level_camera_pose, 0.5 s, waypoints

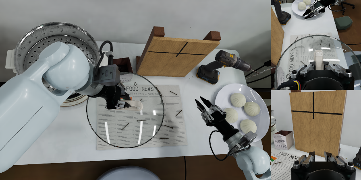R 411 711 234, -45 31 84, 89 2 46, 29. L 93 608 174, 59 81 -2, -2 -1 -100, 20. Camera 864, 17 92 34, 98 -18 0
R603678309455531584589502546029 L523652293559581498498499400020

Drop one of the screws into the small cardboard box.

R588688318448544574582502557029 L502639305558581511519499402000
